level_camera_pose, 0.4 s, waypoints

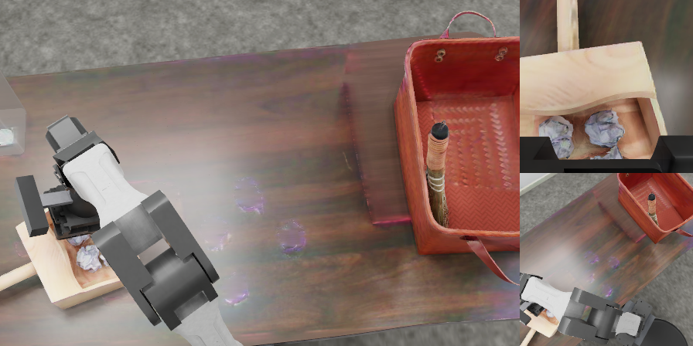R -282 1025 343, -42 89 -19, -40 0 92, 34. Camera 1050, 0 92 39, 100 0 0
R430756336458589481460500592034

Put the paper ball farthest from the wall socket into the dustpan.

R430756336458589481460500592050
